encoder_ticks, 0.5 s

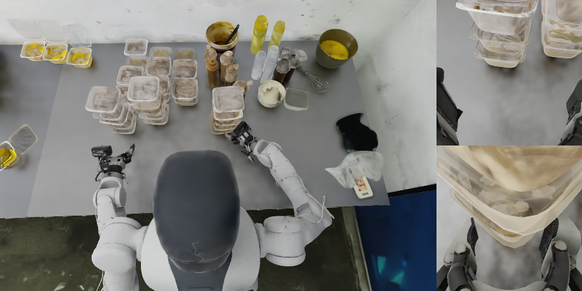R joints -68 -47 58 -94 -50 -22 7, 504 -120 50, 65 73 -23, 75 -66 1, 76. L joints 117 -79 -115 -137 64 -3 -31, 387 383 153, 96 10 -27, 10 -99 0, 120. Camera 45 -46 1114, 33 -1 -94, -2 -100 0
1272,1514,2703,980,1474,1802,2123,76,3375,1148,742,489,2782,2019,1694,120

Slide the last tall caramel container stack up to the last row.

1335,1273,2592,1009,1340,2022,2210,75,3375,1148,742,489,2782,2019,1694,120
